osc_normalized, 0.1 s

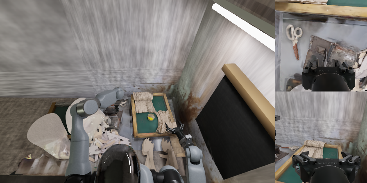R 425 -346 272, 93 25 -27, 26 -97 0, 102. L 603 130 144, 8 16 -98, -98 -18 -11, 45. Camera -69 -49 1231, 65 -3 -76, -2 -100 2

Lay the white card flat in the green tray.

[0.000, 0.000, 0.000, 0.000, 0.000, 0.000, -1.00, 0.001, 0.002, -0.025, 0.008, -0.064, 0.000, 0.85]
